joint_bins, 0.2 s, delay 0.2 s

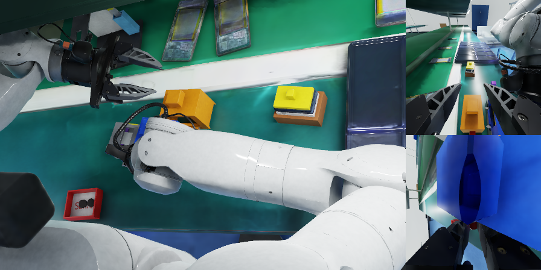R joints -53 -76 10 -108 124 -3 -53, 250 233 71, 17 70 -69, -5 -69 -72, 15. L joints 46 -23 -34 -86 -47 -4 -73, 384 163 174, -4 -90 -44, -100 5 0, 45. Camera 19 -339 817, 32 48 -82, 17 -88 -45

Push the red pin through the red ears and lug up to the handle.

129 128 129 129 129 130 129 0 128 128 128 128 128 128 128 148
